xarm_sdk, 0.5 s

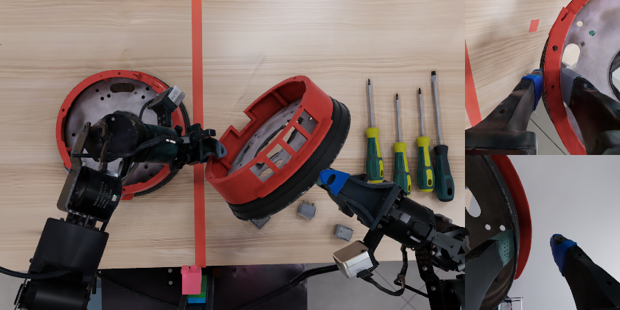R 268 -169 280, 49 87 11, -9 -7 99, 34. L 300 -40 98, -11 -75 -65, 23 -66 72, 13. Camera 296 -39 808, 0 -4 -100, -2 -100 4
right.set_servo_cartesian([268.4, -168.6, 279.7, 83.8, 2.5, 150.2])
right.set_gripper_position(312)
left.set_servo_cartesian([299.6, -39.8, 98.4, 132.3, 13.9, 4.1])
left.set_gripper_position(120)

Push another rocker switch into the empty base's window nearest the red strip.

right.set_servo_cartesian([256.3, -180.3, 272.7, 84.5, 1.7, 150.4])
right.set_gripper_position(310)
left.set_servo_cartesian([303.2, -40.5, 101.8, 132.1, 12.7, 3.9])
left.set_gripper_position(0)
